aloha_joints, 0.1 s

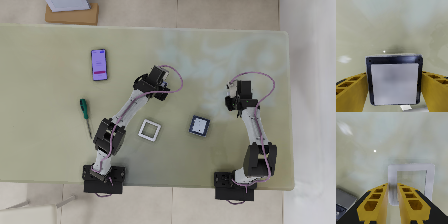R joints 3 104 66 -38 -5 -12, 374 -276 56, 25 9 -96, 28 -96 -2, 17. L joints -29 123 93 -43 -1 0, 421 86 57, 27 -13 -95, -47 -89 -1, 86. Camera 133 14 1422, 12 1 -99, 5 -100 0
[-0.498, 2.143, 1.631, -0.757, -0.017, -0.006, 0.91, 0.053, 1.807, 1.160, -0.660, -0.079, -0.214, 0.18]

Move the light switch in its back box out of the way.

[-0.582, 2.076, 1.583, -0.698, -0.001, 0.008, 0.74, -0.046, 1.720, 1.075, -0.624, -0.053, -0.171, 0.00]
